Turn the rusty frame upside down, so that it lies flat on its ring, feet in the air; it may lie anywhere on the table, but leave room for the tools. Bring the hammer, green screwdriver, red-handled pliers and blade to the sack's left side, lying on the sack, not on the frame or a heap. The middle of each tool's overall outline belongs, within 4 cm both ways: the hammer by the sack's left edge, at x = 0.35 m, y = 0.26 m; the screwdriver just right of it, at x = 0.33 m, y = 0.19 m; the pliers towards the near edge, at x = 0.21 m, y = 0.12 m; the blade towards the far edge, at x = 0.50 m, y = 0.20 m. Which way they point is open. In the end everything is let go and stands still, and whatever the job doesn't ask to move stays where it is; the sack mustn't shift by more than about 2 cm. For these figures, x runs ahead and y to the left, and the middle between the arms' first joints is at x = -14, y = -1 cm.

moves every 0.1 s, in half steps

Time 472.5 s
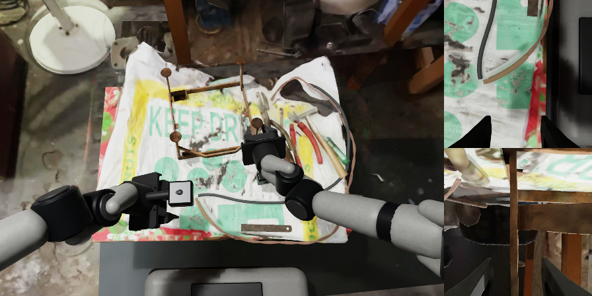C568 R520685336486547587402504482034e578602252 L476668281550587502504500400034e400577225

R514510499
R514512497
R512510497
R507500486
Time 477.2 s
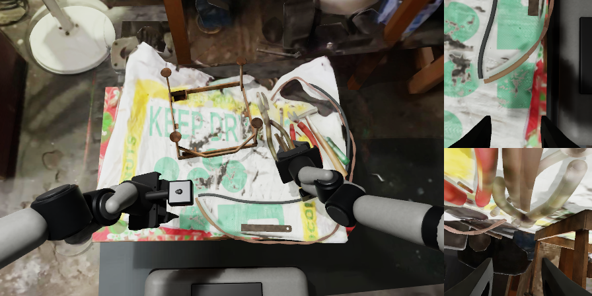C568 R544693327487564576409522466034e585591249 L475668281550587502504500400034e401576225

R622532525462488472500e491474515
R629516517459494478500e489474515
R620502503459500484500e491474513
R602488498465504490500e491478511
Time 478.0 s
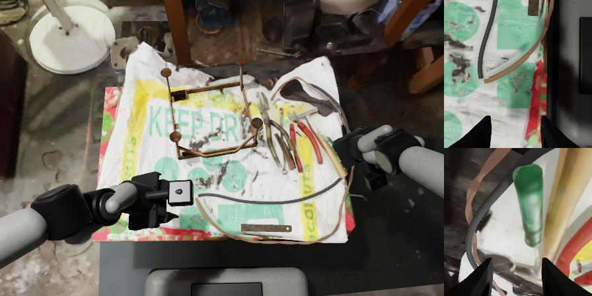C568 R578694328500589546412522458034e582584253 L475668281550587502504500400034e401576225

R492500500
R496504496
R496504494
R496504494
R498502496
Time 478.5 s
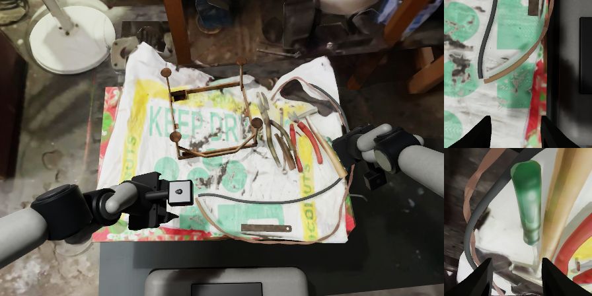C568 R578694328500589545412521457034e582584253 L475668281550587502504500400034e401576225

hold
hold
hold
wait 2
L528514494500502500509
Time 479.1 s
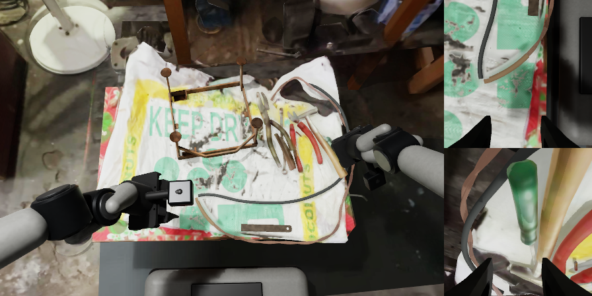C568 R577694328499589545412521457034e582584253 L476668282550587502504500400036e401577226

L554526491500502500509
L563528489500504498506
L563528489
L560532493
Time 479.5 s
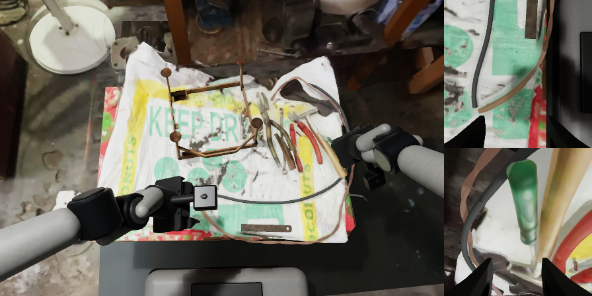C568 R577694328499589545412521457034e582584253 L488673280551586502503501400043e404585231

L559530489500504500500
L561530487
L562532491
L559528489498502500500
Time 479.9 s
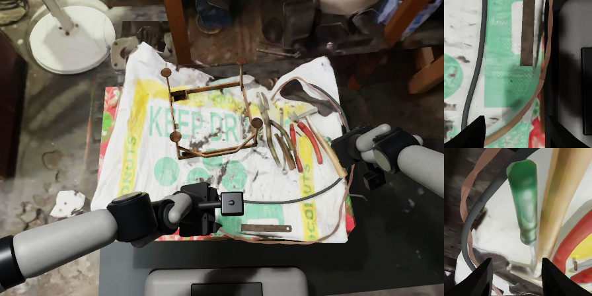C568 R577694328499589545412521457034e582584253 L500679279551586501501500400043e409595237

L563526489498504500500
L560528493
L560526491500504500500
L538518490
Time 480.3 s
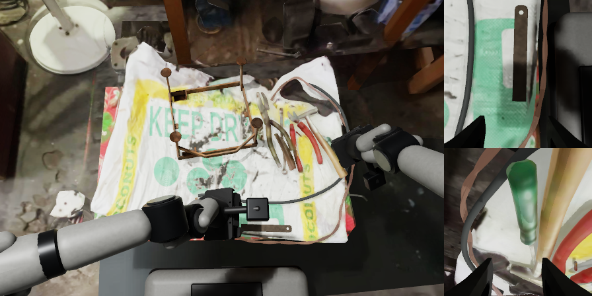C568 R577694328499589545412521457034e582584253 L511683277551586499499500400043e416603242

L526514497
L522516497
L528516494
L524512493
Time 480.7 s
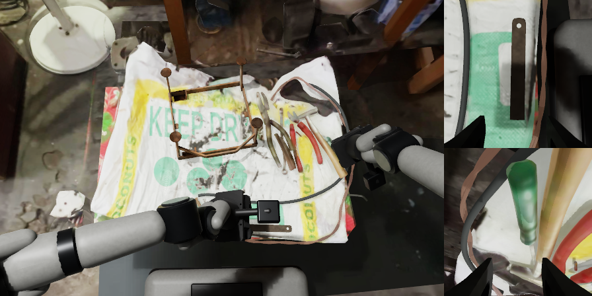C568 R577694328499589545412521457034e582584253 L516686276551586499499500400043e420607244

L516512497
L512512497
L510510497
L510508495500502502500
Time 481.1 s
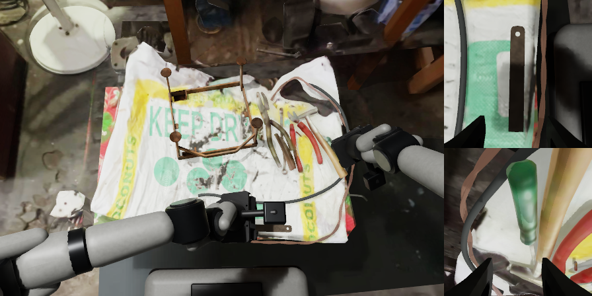C568 R577694328499589545412521457034e582584253 L519687276551586499499500400043e422609244

L508508498
L506508498
L506506498
L504506498
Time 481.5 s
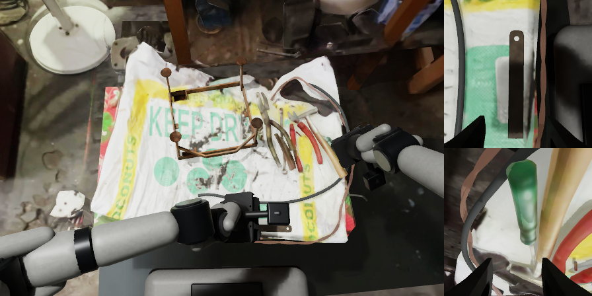C568 R577694328499589545412521457034e582584253 L521688276551586499498500400043e423610245

L502506498
L498506500
L496504500
L496504500
L498504498
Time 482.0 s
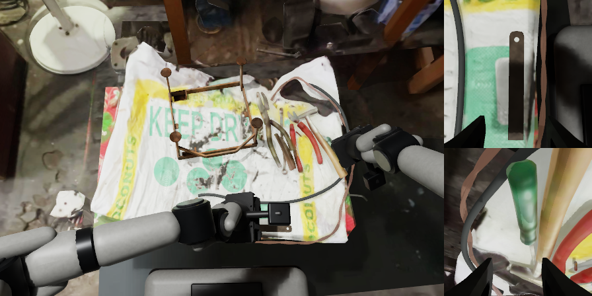C568 R577694328499589545412521457034e582584253 L521688276551586499498500400043e424610245

hold
hold
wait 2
L498530502
L498560504
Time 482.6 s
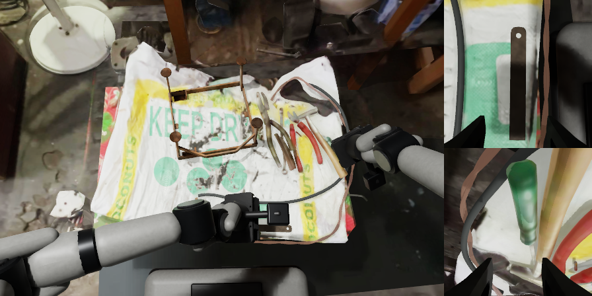C568 R577694328499589545412521457034e582584253 L520692277550587500499501400043e424612245

L498552498
L504546496498502498500
L508552502
L500548502
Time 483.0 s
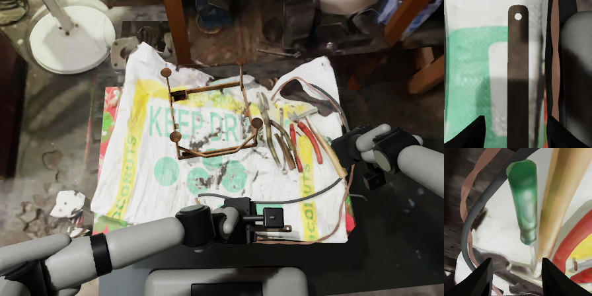C568 R577694328499589545412521457034e582584253 L519704276549587499498500400043e427617244

L500530496
L510514501
L508512504
L502514500
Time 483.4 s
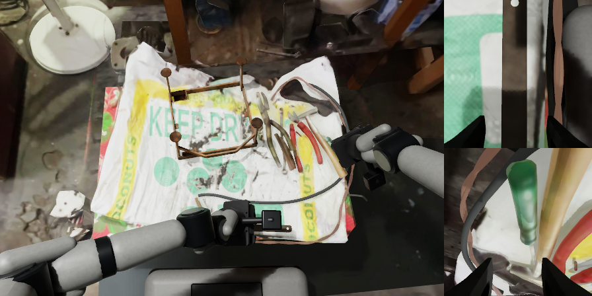C568 R577694328499589545412521457034e582584253 L520707276550587499498500400043e429619243

L502508500500502500460
L500506498500502500460
L498504498498500500471
L496504498498500500484
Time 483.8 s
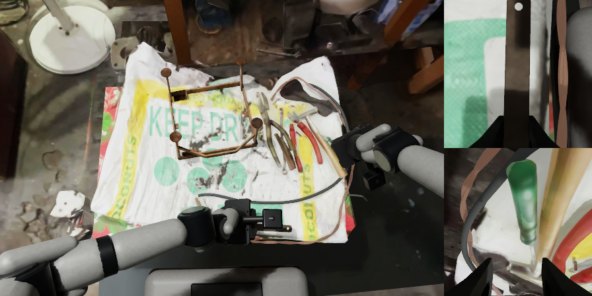C568 R577694328499589545412521457034e582584253 L520707277550587499497500400017e429619243

L496504500500500500484
L496504500500500500484
L496492500
L496480500
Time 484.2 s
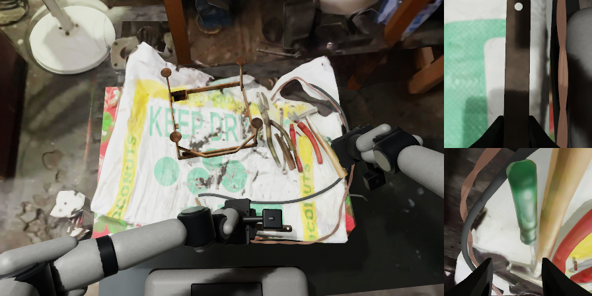C568 R577694328499589545412521457034e582584253 L520707277550587499497500400017e429618243

L498452500
L502428502
L508444506
L502476506
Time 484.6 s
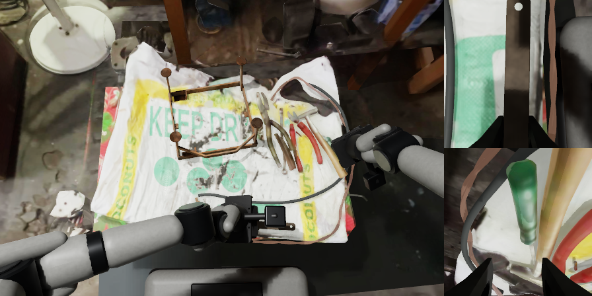C568 R577694328499589545412521457034e582584253 L520698277550586499497501400017e426615244

L498496500
hold
hold
hold
hold
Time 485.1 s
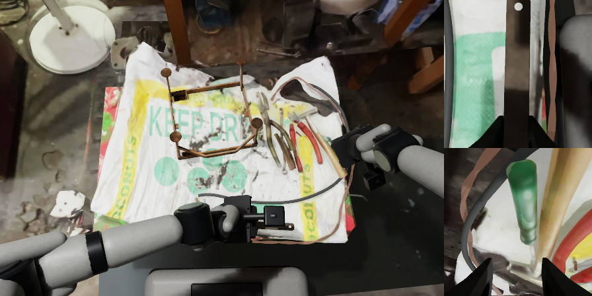C568 R577694328499589545412521457034e582584253 L520698277550587499497500400017e425614244

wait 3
L471470524500486500490
L442444547500472498490
L422432570504464500490
L414436573504464502490
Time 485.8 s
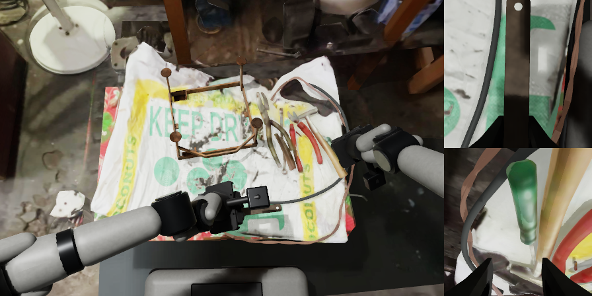C568 R577694328499589545412521457034e582584253 L510688285551586507515499401017e418609241

L419440558502466500490
L419442562502466500490
L427452556502470502490
L436460546502474502490
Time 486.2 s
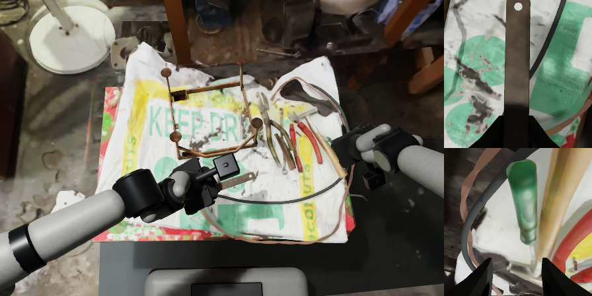C568 R577694328499589545412521457034e582584253 L495677296548586519537500407017e411602238

L446464539502478500490
L465478526502486500490
L461482528502486500490
L454474537502480498490
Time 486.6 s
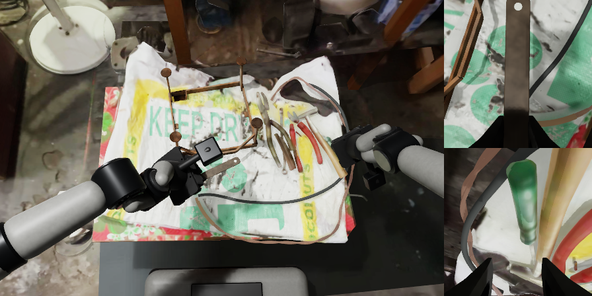C568 R577694328499589545412521457034e582584253 L487672301546586524547500412017e408599236

L440468547502476500490
L462480530502486502490
L461488526500486502490
L448482541502480500490
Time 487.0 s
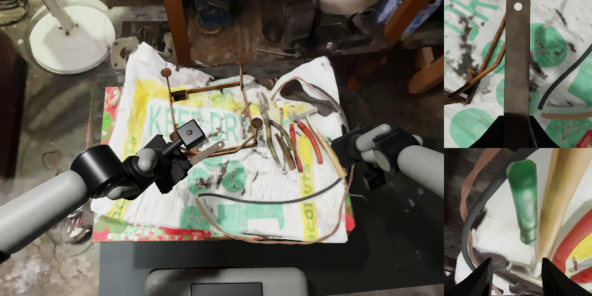C568 R577694328499589545412521457034e582584253 L479667308543585530557500418017e406596235

L433478552502474500490
L452492533502484502490
L458496530500484502490
L448496543502480500490
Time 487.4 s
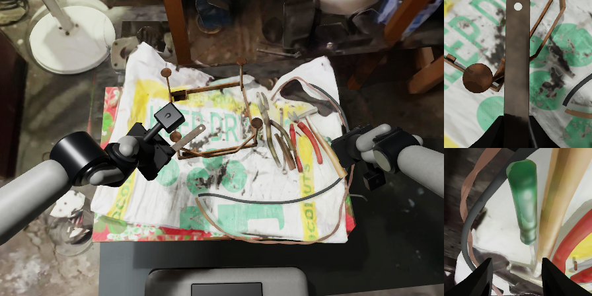C568 R577694328499589545412521457034e582584253 L470665315539585535567500426017e405594234

L433494554502476500490
L456498532502484500490
L460508532502484500490
L454514545502480500490
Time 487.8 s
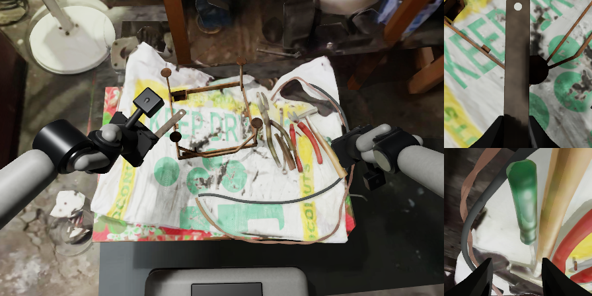C568 R577694328499589545412521457034e582584253 L459665322534585540576501435017e405594234

L441520557502474500490
L470514534500486498490
L480524531500486498490
L474538541502482498490
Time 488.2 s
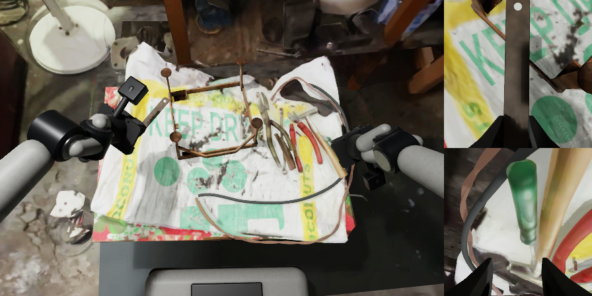C568 R577694328499589545412521457034e582584253 L452668330529585544583501444017e407597236

L463550552502476498490
L478534531500484498490
L490534533502486498490
L490544543502482500490
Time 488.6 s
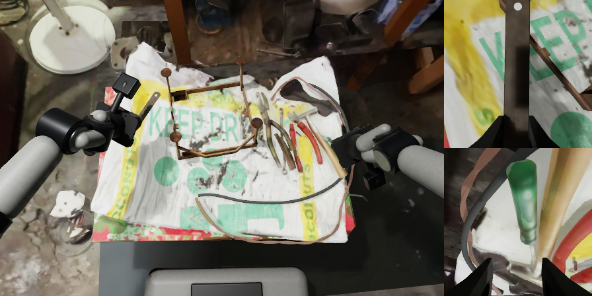C568 R577694328499589545412521457034e582584253 L447676337524585548589500455017e411603240

L483560549502476500490
L495542526500486498490
L506540530502486498490
L500550540502480500490
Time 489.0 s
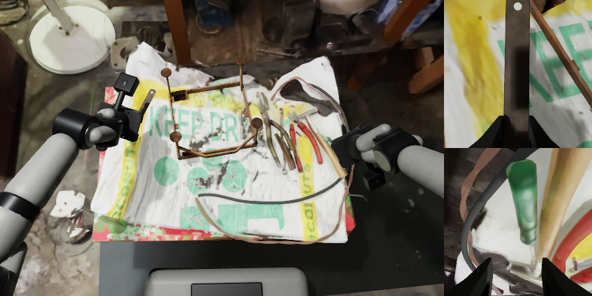C568 R577694328499589545412521457034e582584253 L444685344517585550594500467017e419610244

L501562548502476500490
L510542528502486498490
L515540527502486498490e551528521
L510548538502482498490
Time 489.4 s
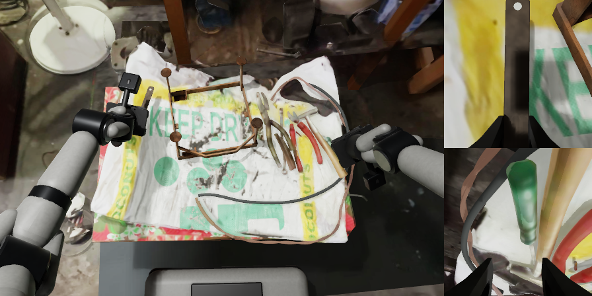C568 R577694328499589545412521457034e582584253 L443695351510584553598501480017e429615250

L514564541502478498490
L525544523500488496490
L529524512
L511510515
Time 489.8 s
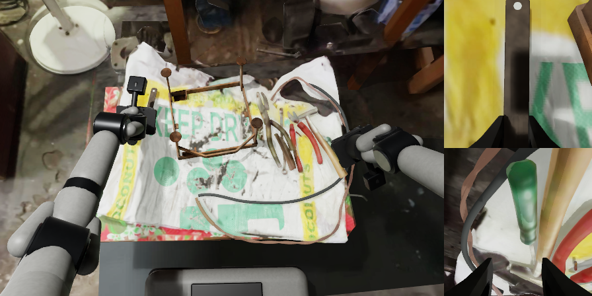C568 R577694328499589545412521457034e582584253 L446703355508584554599499487017e441617256

L498518506
L502522498
L510510501500502500514
L510500505502502500514
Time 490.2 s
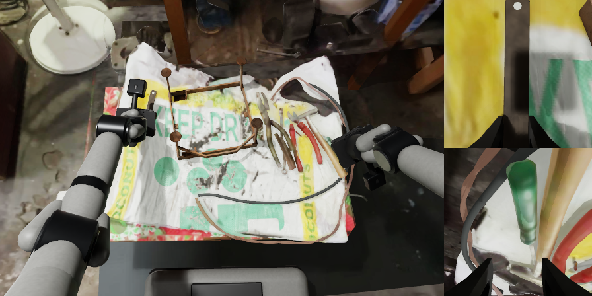C568 R577694328499589545412521457034e582584253 L445706354507584554599500487022e444616258

L506498504502500500513
hold
hold
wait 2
L496472492
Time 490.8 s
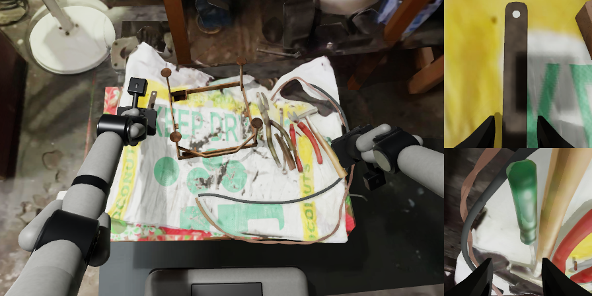C568 R577694328499589545412521457034e582584253 L446705355508584554599500487029e443616257

L493440484
L460448466496500502500
L425476452492496504500
L419500438486494505500
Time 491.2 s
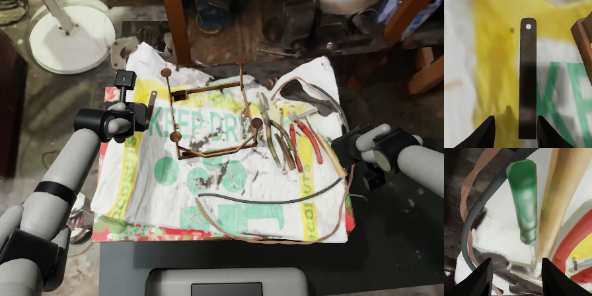C568 R577694328499589545412521457034e582584253 L440694350507584554599499488029e429615250

L432504436486496503500
L441490445490498501500
L441486449490498503500
L435490445488498505500e454494460
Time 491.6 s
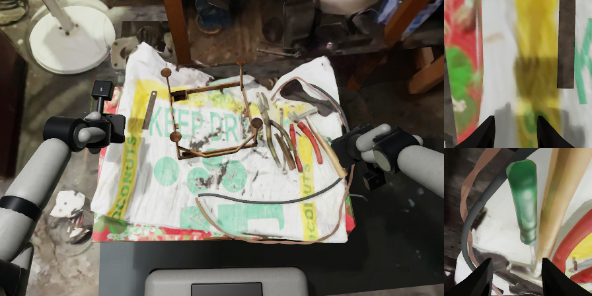C568 R577694328499589545412521457034e582584253 L429692340506588548599500489029e419612243

L439490443488498503500e458496458
L443490445490498501500
L439490445490496501500
L439486445490496501500
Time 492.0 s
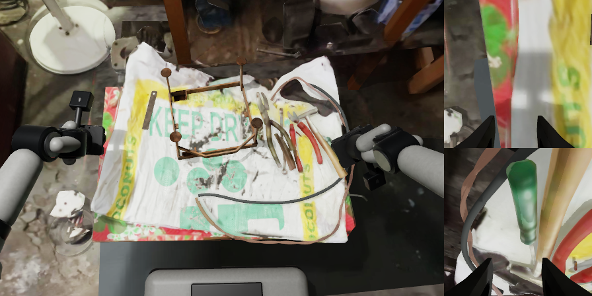C568 R577694328499589545412521457034e582584253 L418689331504590542600499491029e411610236

L439486447490498501500
L439486447488498503500
L441486447488498503500
L445484449490498501500
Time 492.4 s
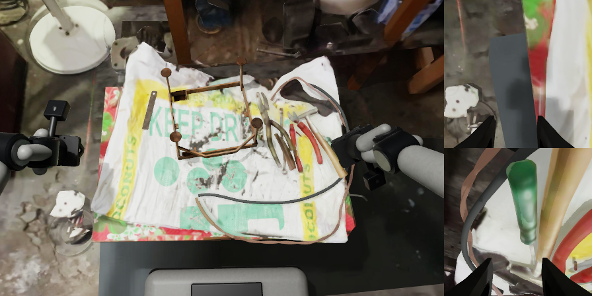C568 R577694328499589545412521457034e582584253 L407686321503593537600500493029e404603231

L443484447490498501500
L441484445490498501500
L445486451490498501500
L464492468494498500500
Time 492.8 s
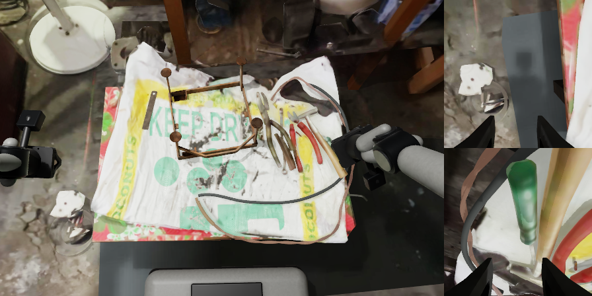C568 R577694328499589545412521457034e582584253 L396683312501595531600501494029e400596226

L475492473494498500500
L481494473
L477494473494500500500
L477496475
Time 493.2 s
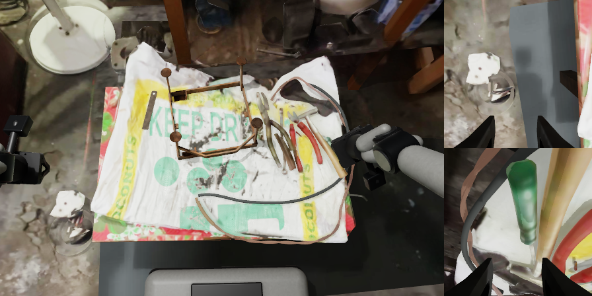C568 R577694328499589545412521457034e582584253 L392681308501596529600501495029e398593224

L485496483
L487498485496500498500
L491500488
L491498490
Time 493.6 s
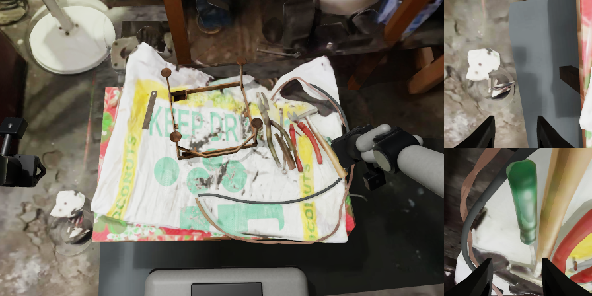C568 R577694328499589545412521457034e582584253 L390680306502596528600500495029e398591223

L487498489
L489498489
L491502486498498500500
L495500490
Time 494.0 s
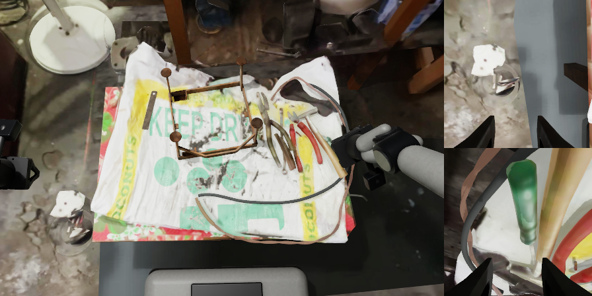C568 R577694328499589545412521457034e582584253 L387680305501596527600500496029e397590222

L500500494
hold
hold
L502502498
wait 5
R502506498
R506510496500498500500
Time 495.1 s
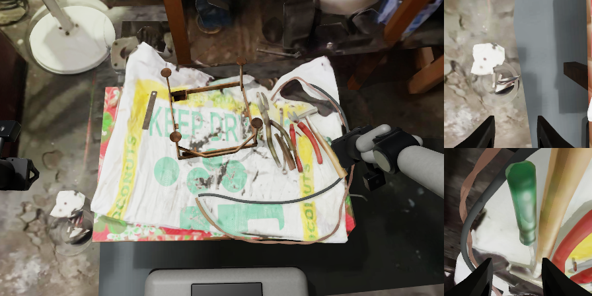C568 R577695328499590544412521456034e582584253 L387680304501596527600500496029e397589222

R508514494500496500500
R508512496
R508510496500496500500
R506508496
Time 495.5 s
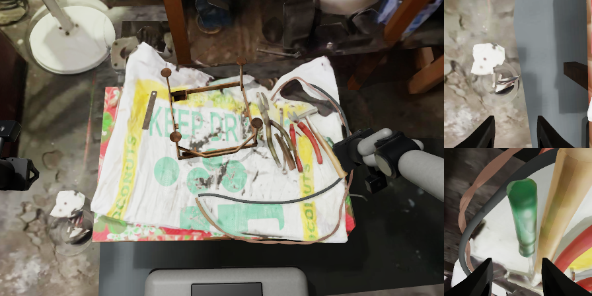C568 R579697327498590544413521455034e582586253 L387680304501596527600500496029e397589222

R506508498
R502510496
R502510498
R500510500
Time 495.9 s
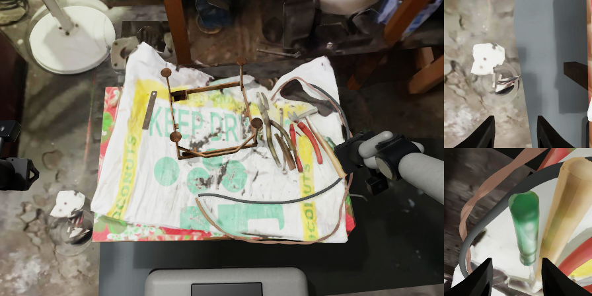C568 R580698326498590544414521454034e582587253 L387680304501596527600500496029e397589222

R500510502
R498510504
R498508504
R498508504
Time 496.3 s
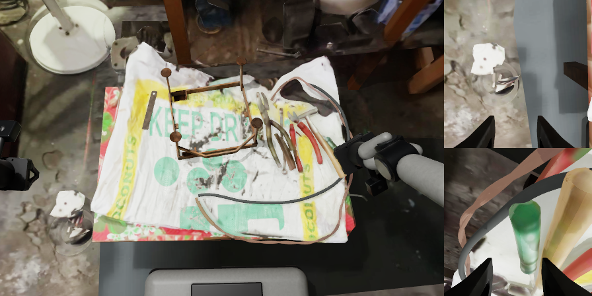C568 R580700326498590544414521454034e581588253 L387680304501596527600500496029e397589222

R498508504
R498506504
R496502502
R498500502
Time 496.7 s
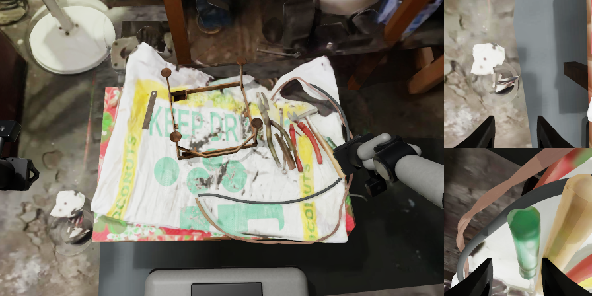C568 R580701326498590544414521454034e581589253 L387680304501596527600500496029e397589222

R498498504
R498498504
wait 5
R498504502500498500500
R498506502
R498510502500498500500
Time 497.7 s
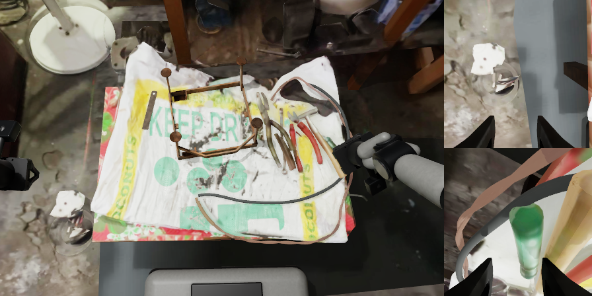C568 R580702327498590544414521453034e580590254 L387680304501596527600500496029e397589222

R498512502
R502516502
R500520500
R502522500
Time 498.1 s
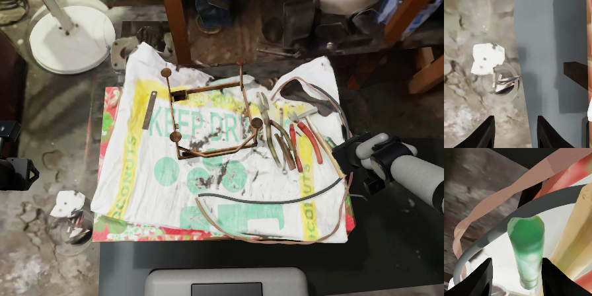C568 R581705328498589545414521453034e578593254 L387680304501596527600500496029e397589222

R500522498
R498514498500498500466
R496506498500498500466
R500502500500500500480
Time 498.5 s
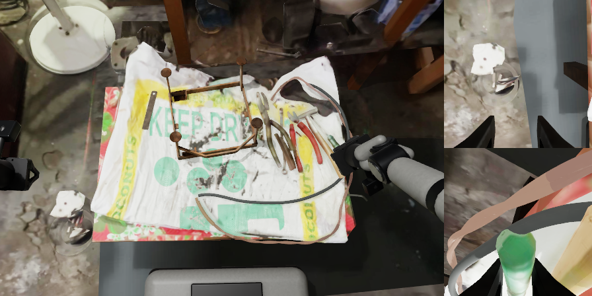C568 R581707327497589545415521452020e577595255 L387680304501596527600500496029e397589222

R502500498500500500481
R502500498500500500481
R502500498500500500481
R500488500
R500478500
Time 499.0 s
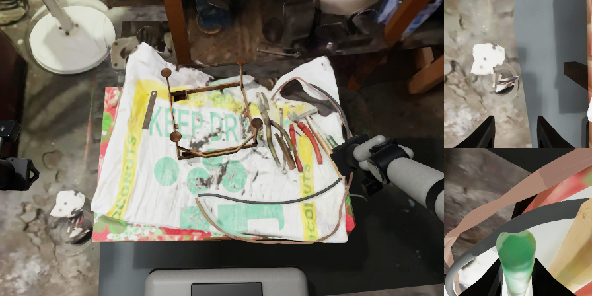C568 R579706327496589544415520451020e578594255 L387680304501596527600500496029e397589222

R502470498
R510462501
R512460499
R510472501
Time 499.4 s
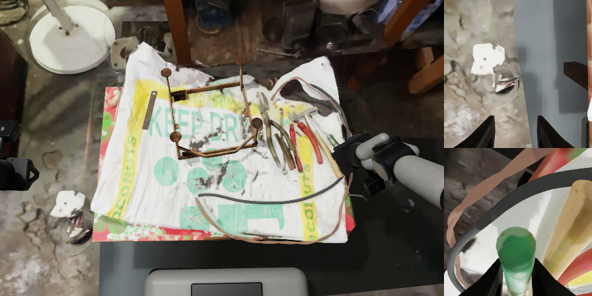C568 R579701326495589545415520451020e581589253 L387680304501596527600500496029e397589222

R508476498
R505478486
R505474480
R509468485
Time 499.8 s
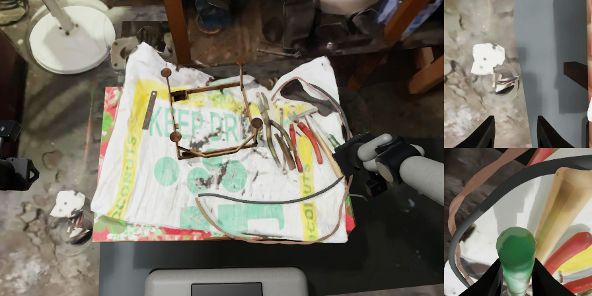C568 R578697324495589545415520451020e583585252 L387680304501596527600500496029e397589222

R512478493
R510490499
R508498498
R508498498
R508498498
R508498498
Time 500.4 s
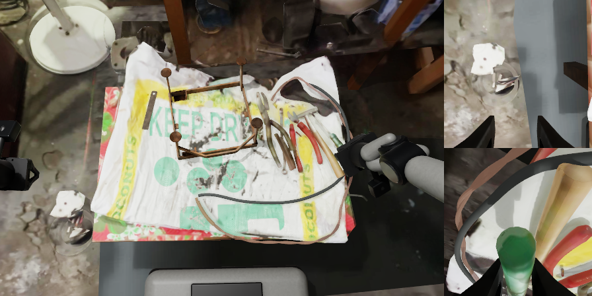C568 R578695324496589545415521452020e584583251 L387680304501596527600500496029e397589222

R506498500
hold
hold
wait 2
R488496509502502502490e498498502
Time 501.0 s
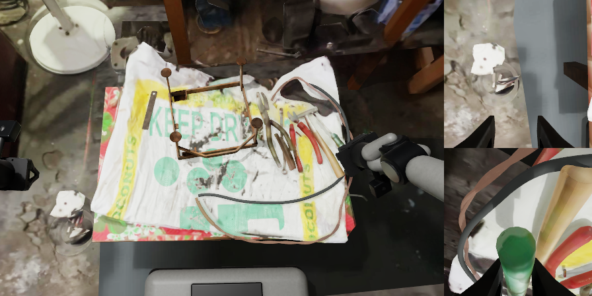C568 R579695324497589545415521452020e584582251 L387680304501596527600500496029e397589222

R458480534508504506490e490494509
R411456567517508509490e479490519
R359428596525512515490e467484528
R310402610527512521490e456478536
